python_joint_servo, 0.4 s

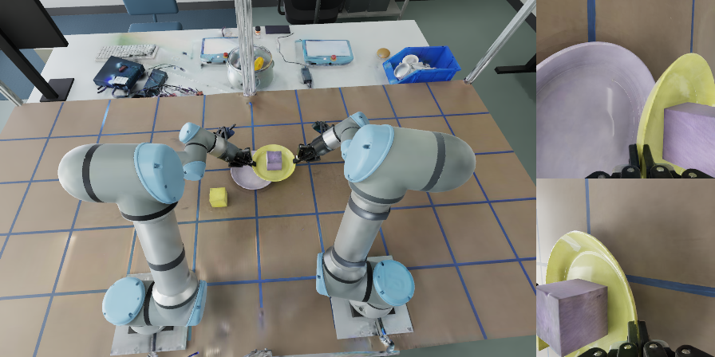R joints 76 -69 118 -127 -48 -19, 520 -168 77, -1 69 -72, 1 -72 -69, 4. L joints -95 -116 -116 -32 47 -8, 518 12 73, 1 -70 -72, 1 -72 70, 6. Camera -110 -14 1038, 50 -3 -87, -6 -100 0
right.servo_j([1.326, -1.209, 2.065, -2.209, -0.835, -0.324])
right.gripper.move(0.004)
left.servo_j([-1.657, -2.031, -2.030, -0.562, 0.812, -0.135])
left.gripper.move(0.006)

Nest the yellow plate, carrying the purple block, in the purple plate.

right.servo_j([1.481, -1.171, 2.061, -2.384, -0.809, -0.115])
right.gripper.move(0.000)
left.servo_j([-1.501, -1.964, -2.083, -0.725, 0.811, 0.078])
left.gripper.move(0.000)
